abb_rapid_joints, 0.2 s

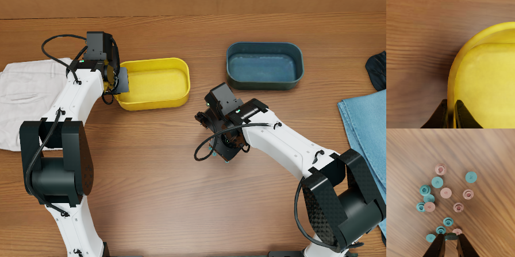R joints 32 107 70 -47 0 -15, 305 -66 49, 10 6 -99, 72 -70 3, 10. L joints -1 123 90 -35 -2 -5, 491 242 51, 38 3 -92, 7 -100 0, 4. Camera 31 29 905, 35 -1 -94, -3 -100 0
T_ROB_R: MoveAbsJ [32.0,106.7,70.0,-46.8,-0.4,-14.9], vmax, fine, tool0;
T_ROB_R: g_MoveTo 9.6;
T_ROB_L: MoveAbsJ [-1.4,122.7,89.8,-35.2,-2.3,-5.4], vmax, fine, tool0;
T_ROB_L: g_MoveTo 4.2;

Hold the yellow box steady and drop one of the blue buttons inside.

T_ROB_R: MoveAbsJ [33.5,110.6,83.1,-45.3,-0.3,-7.8], vmax, fine, tool0;
T_ROB_R: g_MoveTo 5.4;
T_ROB_L: g_MoveTo 0.9;
